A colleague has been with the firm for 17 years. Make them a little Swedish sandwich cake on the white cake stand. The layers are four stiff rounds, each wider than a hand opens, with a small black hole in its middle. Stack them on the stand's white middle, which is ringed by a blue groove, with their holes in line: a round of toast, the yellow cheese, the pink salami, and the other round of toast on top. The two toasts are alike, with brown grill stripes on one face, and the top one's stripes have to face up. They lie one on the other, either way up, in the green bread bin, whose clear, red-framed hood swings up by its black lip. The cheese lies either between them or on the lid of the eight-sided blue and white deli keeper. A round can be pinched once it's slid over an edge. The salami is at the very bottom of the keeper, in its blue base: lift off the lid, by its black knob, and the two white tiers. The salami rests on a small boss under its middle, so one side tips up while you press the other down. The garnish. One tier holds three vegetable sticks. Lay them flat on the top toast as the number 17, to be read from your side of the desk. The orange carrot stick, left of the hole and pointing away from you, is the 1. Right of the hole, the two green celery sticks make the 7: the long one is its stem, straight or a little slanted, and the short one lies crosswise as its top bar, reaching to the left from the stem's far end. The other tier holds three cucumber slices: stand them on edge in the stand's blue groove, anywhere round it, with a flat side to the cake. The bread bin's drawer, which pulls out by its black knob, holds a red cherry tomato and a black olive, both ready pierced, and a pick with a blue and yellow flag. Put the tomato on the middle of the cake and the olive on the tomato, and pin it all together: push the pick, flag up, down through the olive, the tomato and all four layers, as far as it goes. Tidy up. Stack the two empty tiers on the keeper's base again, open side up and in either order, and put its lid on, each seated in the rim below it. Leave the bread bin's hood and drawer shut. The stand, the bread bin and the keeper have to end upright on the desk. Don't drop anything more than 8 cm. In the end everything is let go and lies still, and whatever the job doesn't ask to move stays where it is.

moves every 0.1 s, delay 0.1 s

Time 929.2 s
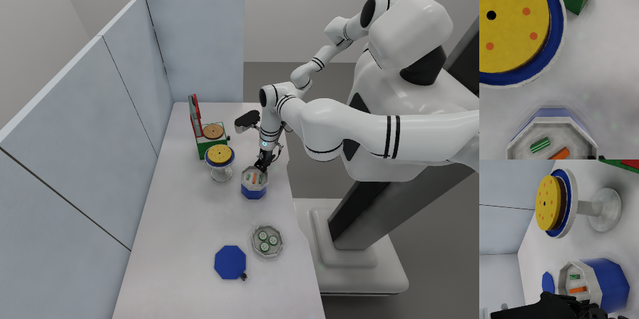C550 R526655383456547424523588541000e598582471 L525665373500600500572500569003e541570323

hold
hold
hold
hold
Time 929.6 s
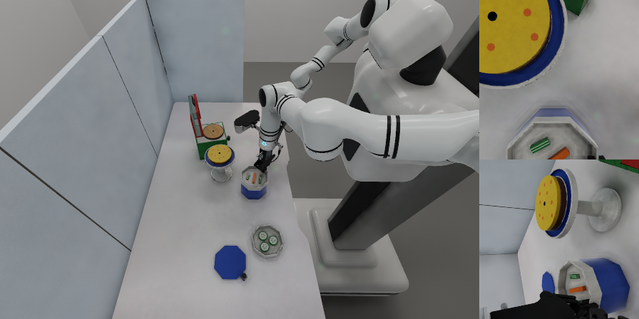C550 R526655383456547424523588541000e598582471 L525665373500600500572500570003e541570323

L499494499
L499488498
L496487490
L494489482
L489493471499504500498
